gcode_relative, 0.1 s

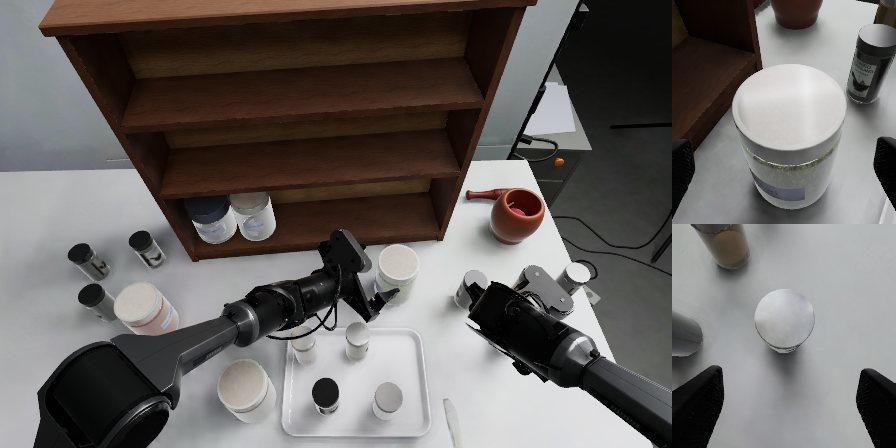R 228 -291 137, 21 -43 -88, -90 -43 0, 73. L 364 -85 127, 42 -77 -47, -89 -46 -4, 99. Camera 9 -3 778, 58 -2 -81, -6 -100 -2

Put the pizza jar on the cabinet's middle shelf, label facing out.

T1 G91 G1 X-0.4 Y0.0 Z0.2 A0.0 B0.0 C0.0 S74.1
T2 G91 G1 X3.2 Y1.5 Z0.0 A-2.0 B-0.7 C-3.5 S99.6
